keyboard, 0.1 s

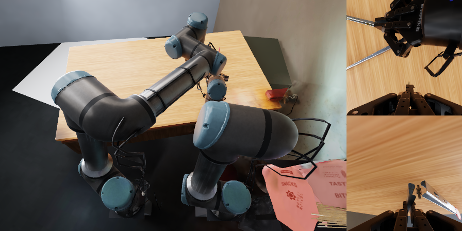R 245 761 709, 19 55 81, -97 0 22, 8. L 101 725 647, 0 100 0, -2 0 -100, 1. Camera 783, 2 87 50, 100 -2 0

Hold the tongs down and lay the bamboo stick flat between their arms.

R> d2 x8 L> d3 w5 q3 x1
